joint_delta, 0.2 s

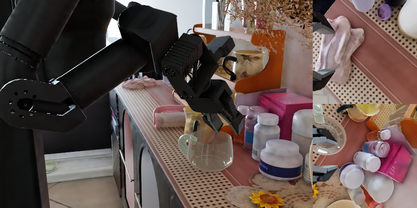R joints 31 -15 7 -153 51 73 61, 296 -240 110, 57 20 -80, 52 -84 16, 47. L joints 72 82 45 -82 16 27 -58, 245 684 65, -2 2 -100, -69 -72 0, 77. Camera 1 -900 363, 19 94 -27, 98 -20 -1

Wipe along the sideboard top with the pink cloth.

R500500500500500500500499 L510558436553588494562501
